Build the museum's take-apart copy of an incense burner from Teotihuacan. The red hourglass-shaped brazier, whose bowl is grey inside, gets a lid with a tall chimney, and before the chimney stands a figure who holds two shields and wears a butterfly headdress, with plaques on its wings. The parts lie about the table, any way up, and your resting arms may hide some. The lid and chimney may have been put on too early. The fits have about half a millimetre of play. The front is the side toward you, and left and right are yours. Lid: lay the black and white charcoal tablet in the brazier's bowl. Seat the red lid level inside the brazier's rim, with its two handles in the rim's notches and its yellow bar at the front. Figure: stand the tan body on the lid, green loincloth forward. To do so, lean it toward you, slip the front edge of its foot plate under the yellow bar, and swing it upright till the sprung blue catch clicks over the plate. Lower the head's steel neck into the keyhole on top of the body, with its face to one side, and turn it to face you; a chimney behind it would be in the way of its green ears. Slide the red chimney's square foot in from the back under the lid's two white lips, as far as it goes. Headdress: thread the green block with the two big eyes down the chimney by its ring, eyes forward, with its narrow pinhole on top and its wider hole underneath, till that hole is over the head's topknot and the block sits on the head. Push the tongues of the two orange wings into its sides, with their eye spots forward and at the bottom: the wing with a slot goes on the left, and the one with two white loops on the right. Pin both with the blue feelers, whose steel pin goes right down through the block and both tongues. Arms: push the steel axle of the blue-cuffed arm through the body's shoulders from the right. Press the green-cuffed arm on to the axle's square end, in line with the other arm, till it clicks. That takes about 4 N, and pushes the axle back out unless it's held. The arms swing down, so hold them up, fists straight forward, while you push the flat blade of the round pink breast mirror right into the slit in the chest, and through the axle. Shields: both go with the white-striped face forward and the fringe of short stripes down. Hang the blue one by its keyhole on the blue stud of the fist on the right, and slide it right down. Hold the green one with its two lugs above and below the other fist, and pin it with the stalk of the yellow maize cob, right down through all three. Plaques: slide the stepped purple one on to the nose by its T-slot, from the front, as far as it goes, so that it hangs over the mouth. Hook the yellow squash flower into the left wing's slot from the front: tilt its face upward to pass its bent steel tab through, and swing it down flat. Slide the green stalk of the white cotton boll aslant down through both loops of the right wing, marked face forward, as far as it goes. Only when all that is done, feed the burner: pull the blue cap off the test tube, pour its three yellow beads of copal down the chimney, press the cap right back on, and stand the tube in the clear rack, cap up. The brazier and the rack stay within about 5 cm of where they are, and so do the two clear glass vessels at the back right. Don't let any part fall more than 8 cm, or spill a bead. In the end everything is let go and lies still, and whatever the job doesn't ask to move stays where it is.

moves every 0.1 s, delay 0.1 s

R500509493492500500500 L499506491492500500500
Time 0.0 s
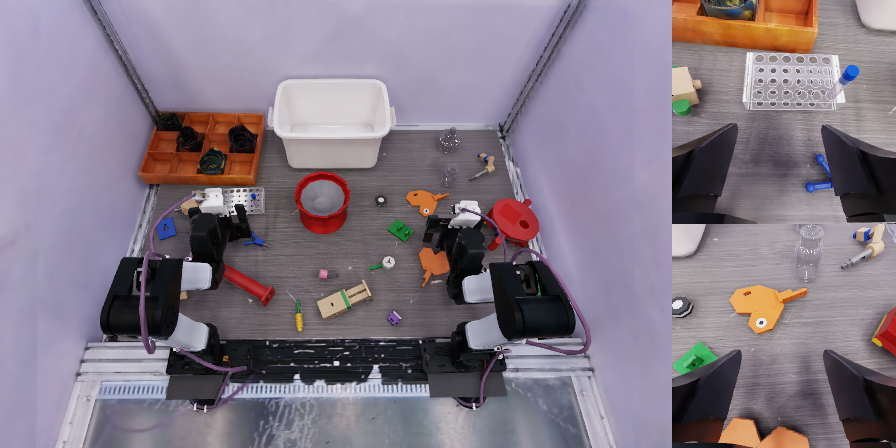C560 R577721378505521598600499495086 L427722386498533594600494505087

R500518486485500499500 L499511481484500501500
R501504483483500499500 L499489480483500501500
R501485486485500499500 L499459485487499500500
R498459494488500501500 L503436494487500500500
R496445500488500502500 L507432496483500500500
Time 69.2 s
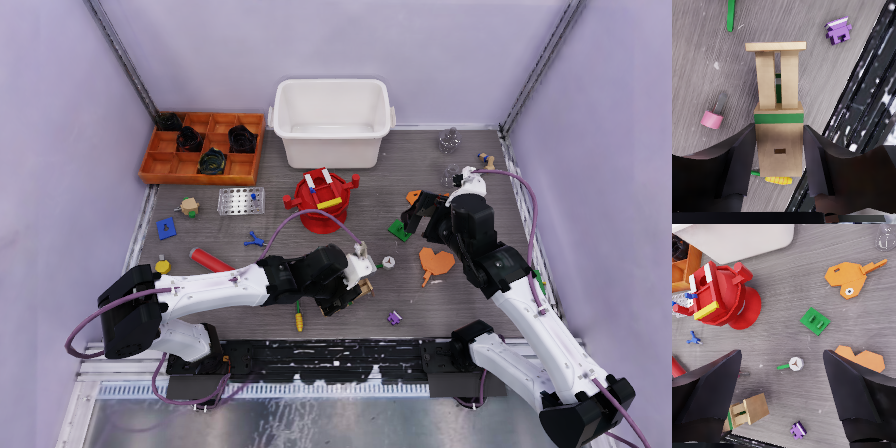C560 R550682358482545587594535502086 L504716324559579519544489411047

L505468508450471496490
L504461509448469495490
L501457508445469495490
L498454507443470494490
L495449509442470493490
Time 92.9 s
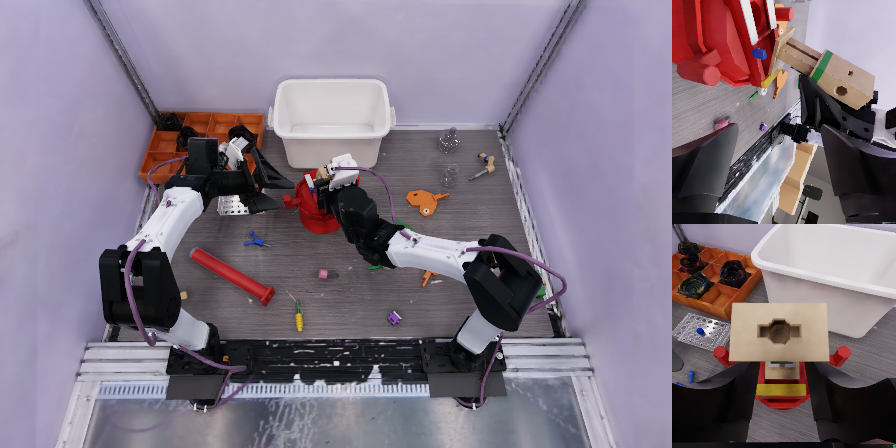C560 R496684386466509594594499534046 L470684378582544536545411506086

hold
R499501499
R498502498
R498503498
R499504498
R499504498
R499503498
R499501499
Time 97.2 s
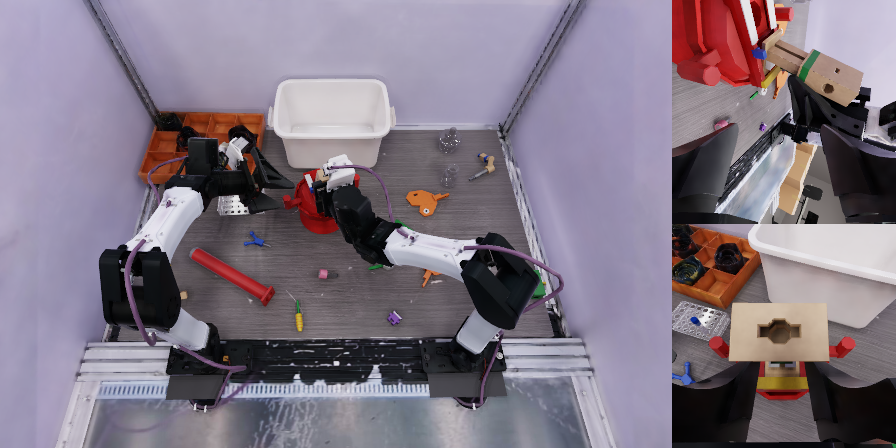C560 R496688386467518593594497534046 L470684378582544536545411506086

R502502497491500498490
R501502496490499498490
R501502496492499498490
R501502496494499499490
R500501496495498500490
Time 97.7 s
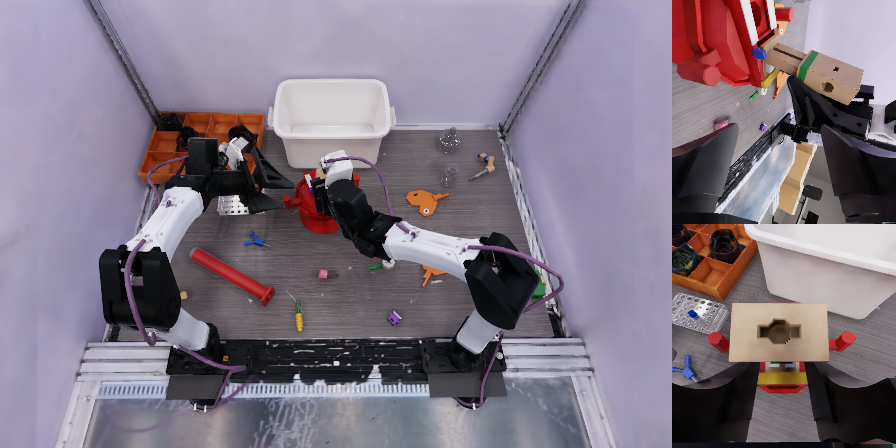C560 R496688386469524592594497533046 L470684378582544536545411506086

R500501497496498499490
R500501497496498499490
R500501496497498499490
R500501497498498500490
R500500497
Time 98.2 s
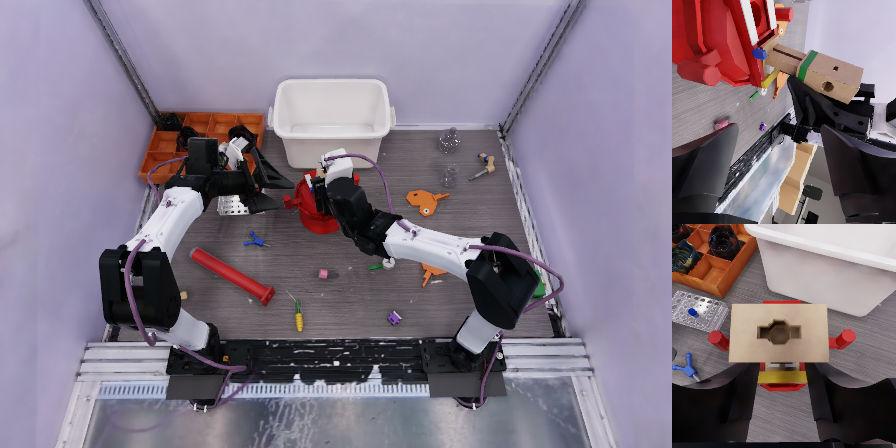C560 R496688386468527591594498533046 L470684378582544536545411506086

R501500498
R500500498
R501500499
hold
hold
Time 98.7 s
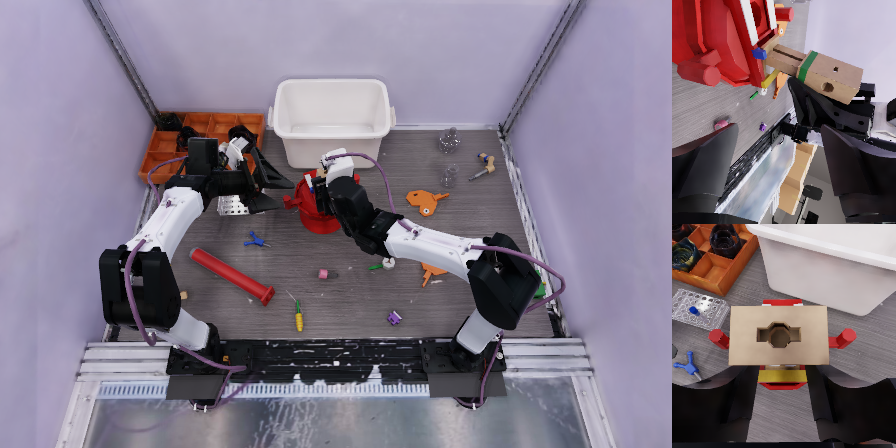C560 R496688385468527591594499534046 L470684378582544536545411506086

R500501500497500498490
R500502502494500497490
R499502503492500496490
R497503504491500496490
R495504505491500496490
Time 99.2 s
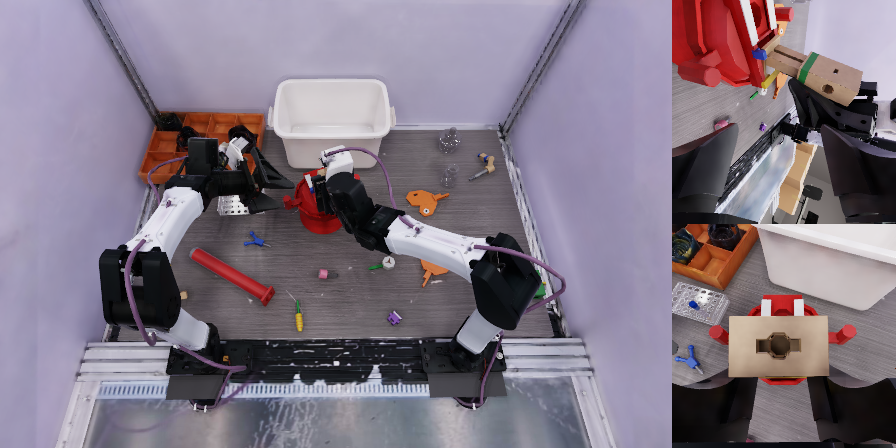C560 R497688385468534589594499535046 L470684378582544536545411506086

R494504507492500497490
R494505507492500497490
R494505507492500497490
R494506508493500497490
R493507508493500497490
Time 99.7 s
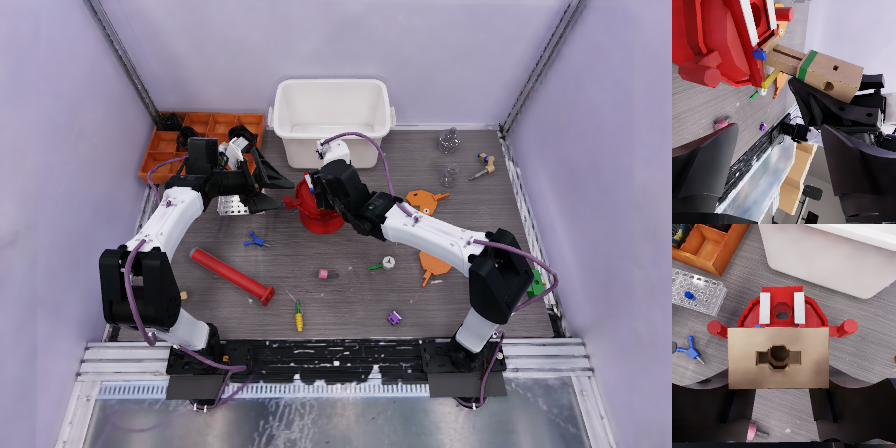C560 R496689386470546584594499535046 L470684378582544536545411506086

R493508508495500498490
R493510508496500498490
R494511508497500499490
R493513509
R493513508
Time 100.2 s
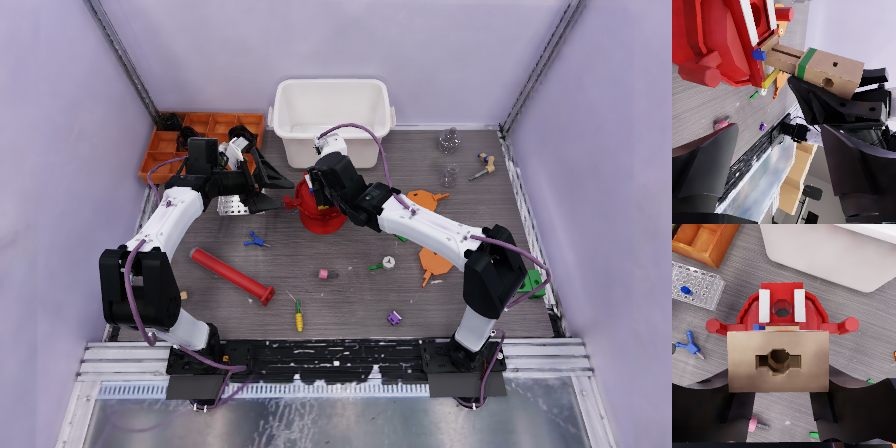C560 R496689386471551581594499535046 L470684378582544536545411506086

R493513508
R494513508
R494512508
R494512508
R494512508
R495512507
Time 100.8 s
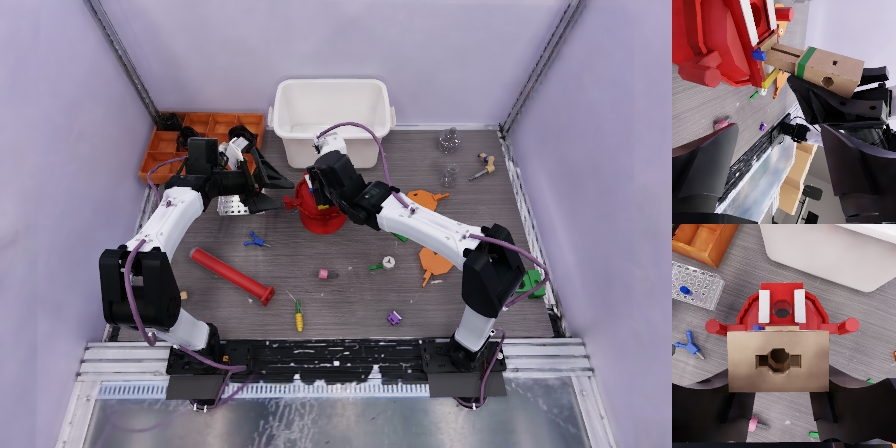C560 R496689387471551581594498534046 L470684378582544536545411506086

R495511505
R496511503
R497511501
R498511501
R497511501
R497511501
R497511501
R498511501
R498510501
R497511500
R497511500
R498510501
R498508499500499500490
R498506498501499500490
R499504497502499501490
R500501496504499502490
R501499495505499502490
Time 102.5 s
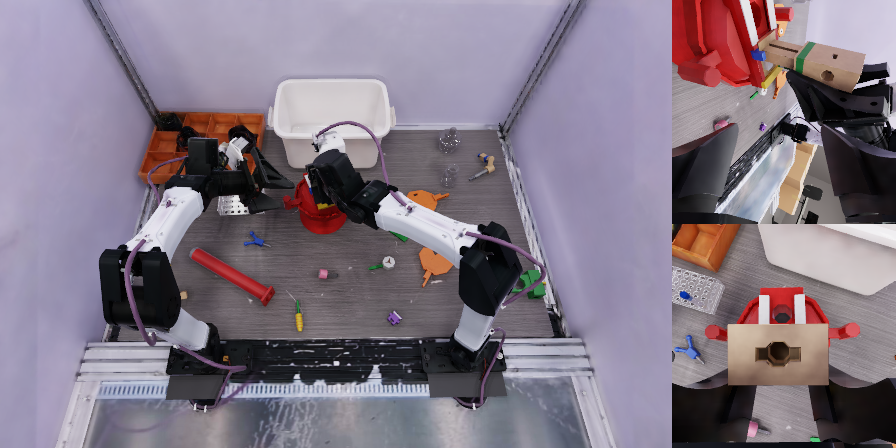C560 R495689388471550582594499534046 L470684378582544536545411506086

R502497494506499503490
R503496493505499502490
R504496492504499502490
R505496491503499501490
R505497490
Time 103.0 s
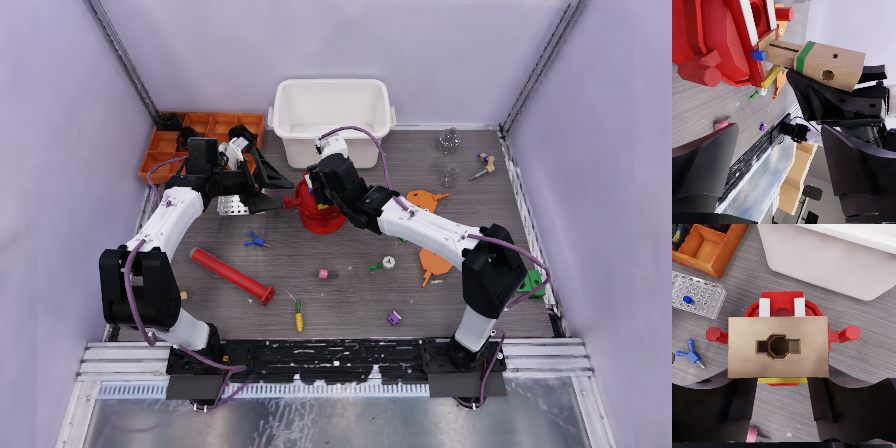C560 R495689388469545584594500534046 L470684378582544536545411506086

R505497490
R505497490
R505497490
R505497490
R505498491
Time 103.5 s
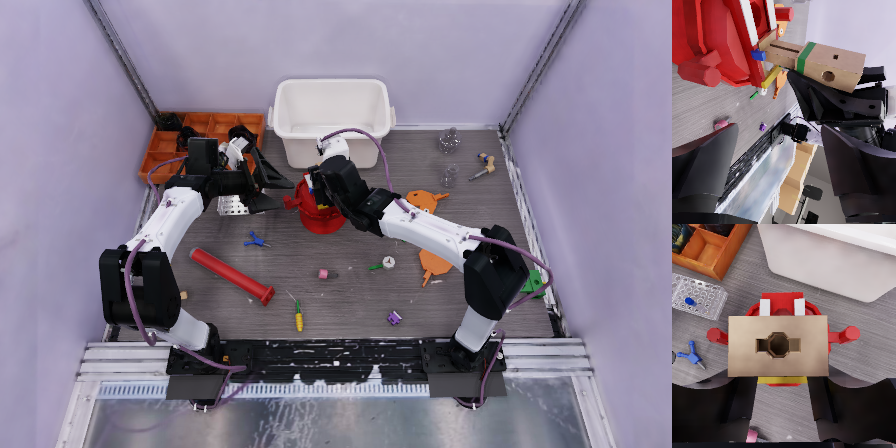C560 R496689388468543585594501535046 L470684378582545536545411506086

R504498491
R504498492
R503498495
R503498495
R503498495
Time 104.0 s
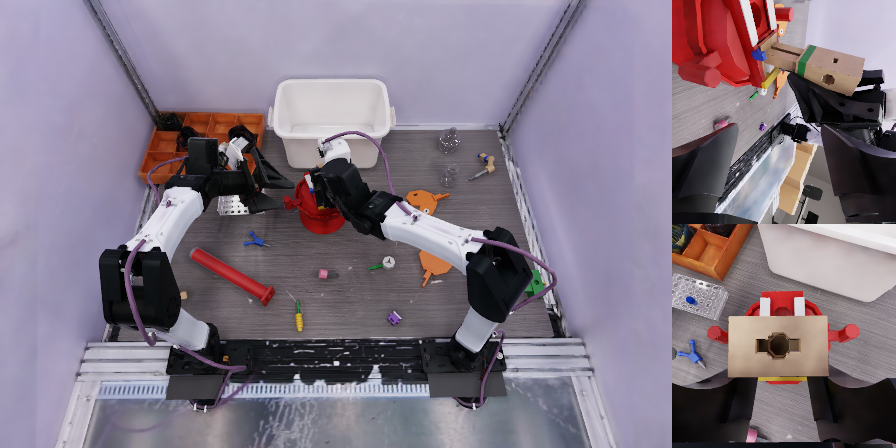C560 R496689387468543585594500535046 L470684378582545536545411506086

R503499496
R502498498
R502499500
R502498500
R501499500
hold
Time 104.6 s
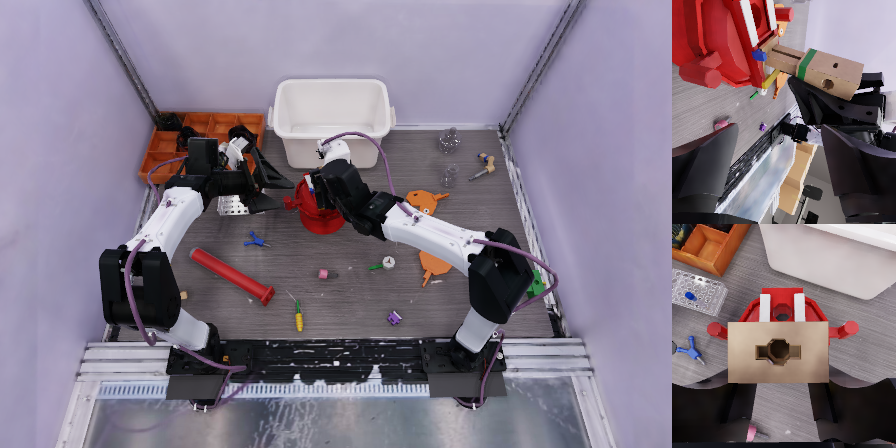C560 R496689386468544584594499535046 L470684378582545536545411506086

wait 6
R501499502498501499490
R501501503495501498490
R500501503493500497490
R499502504492500497490
R497503508492501497490
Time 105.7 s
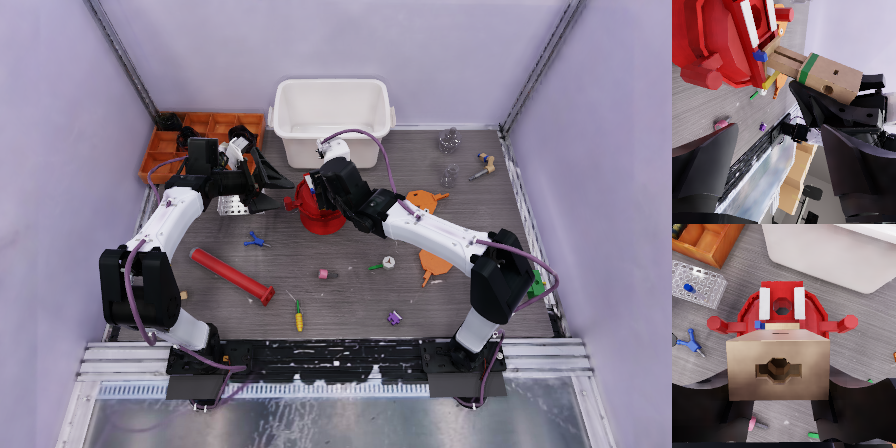C560 R497688384469550581593499536046 L470684378582545536545411506086

R494504510492500497490
R493505510492500497490
R494506511493500498490
R494507511493500498490
R494507511494500498490
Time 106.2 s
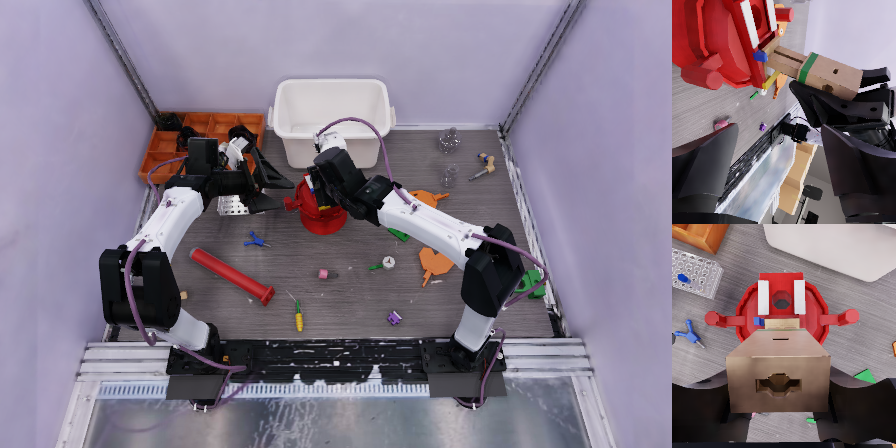C560 R497689384472558576593498536046 L470684378582545536545411506086

R493509510495499499490
R493510511496499499490
R492512511497499499490
R492513512497499499490
R492513512
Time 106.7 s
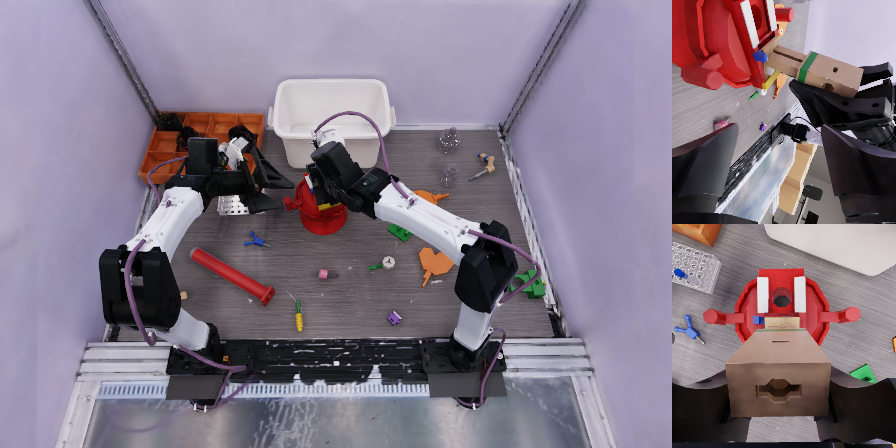C560 R497689384473562574593498536046 L470684378582545536545411506086

R492513512
R492513511
R492513511
R492513511
R493512510
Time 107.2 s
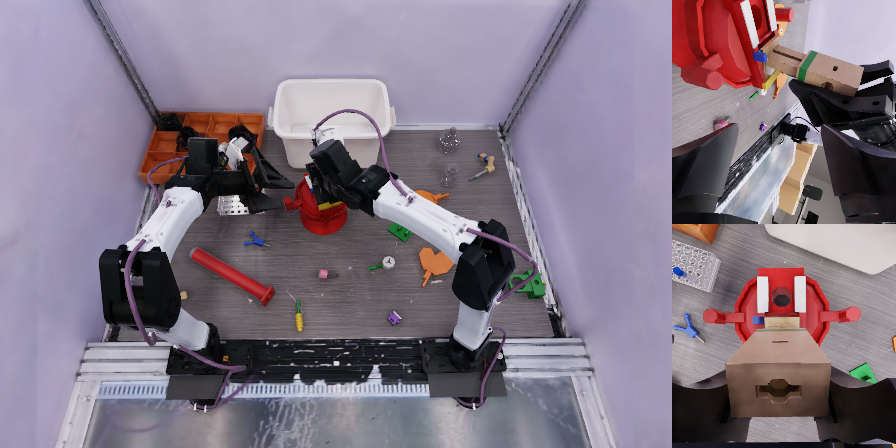C560 R497689385473564572593498536046 L470684378582545536545411506086

R493512510
R495511507
R496511505
R497511502
R498510501
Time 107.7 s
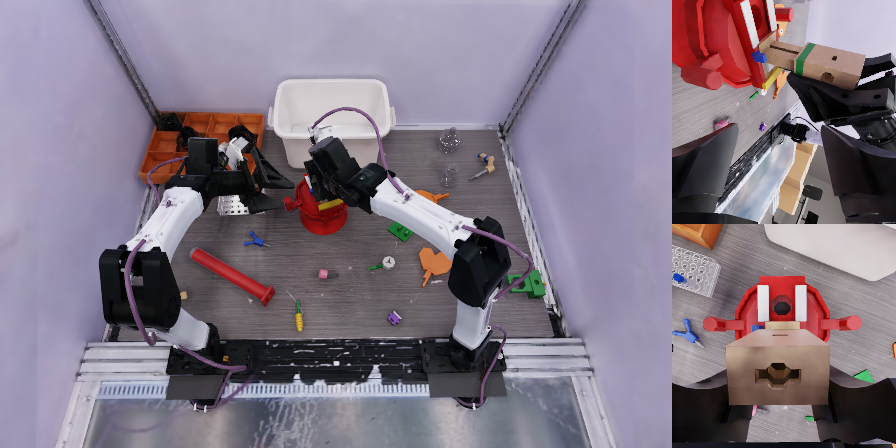C560 R496689387473562573593498536046 L470684378582545536545411506086

R498510500
R498510500
R498510500
R498510500
R498510500
R498510500
R498510500
R498510500
R498510500
R498507499500500501490
R498505497502500502490
R498502496504500503490
R499500496505500504490
R500498495506500504490
R501496494506500504490
R502495493505500504490
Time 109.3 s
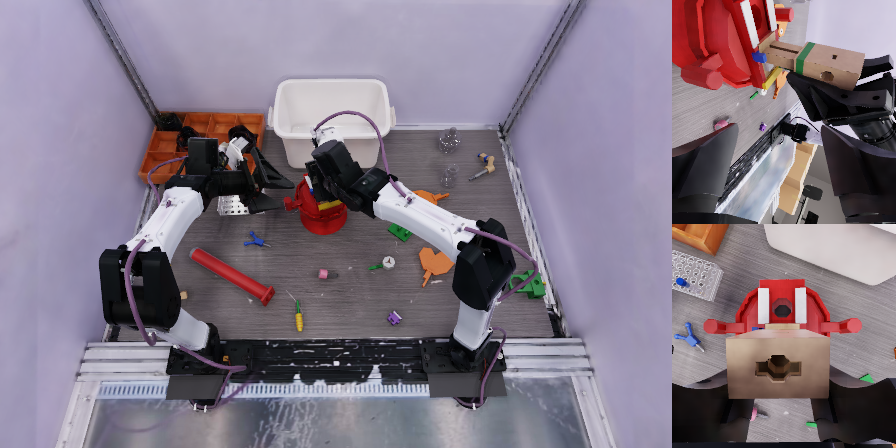C560 R496689388471558576593499537046 L470684378582545536545411506086

R503496492504501503490
R503496490503501502490
R504497488
R504497488
R504497489
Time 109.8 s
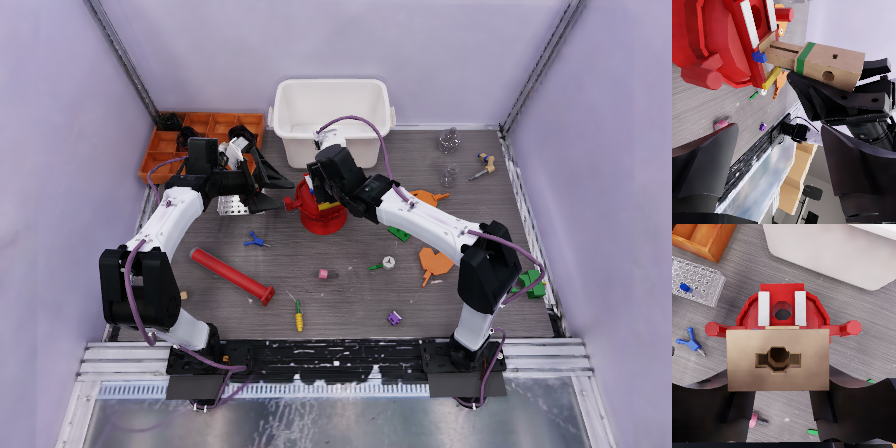C560 R496689388469554578593500536046 L470684378582545536545411506086

R504497488
R504497488
R504497489
R504497490
R503498491
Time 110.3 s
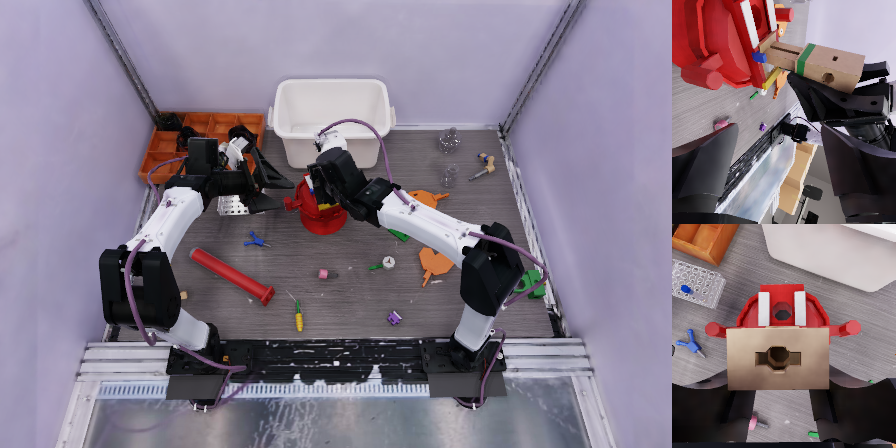C560 R496689387470553579593500536046 L470684378582545536545411506086

R503498492
R502498494
R502497495
R501497495
R501496496
R501497496
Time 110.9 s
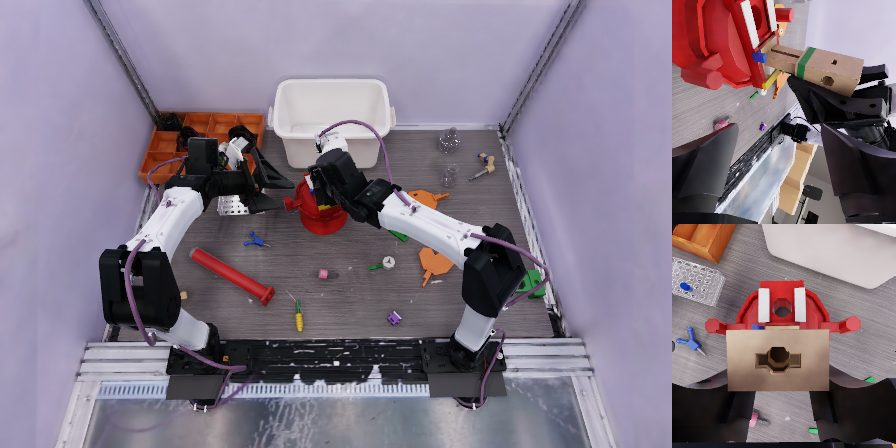C560 R497689386470553579594500535046 L470684378582545536545411506086

R500497498
R499497500
R499497501
R499497501
R499497502
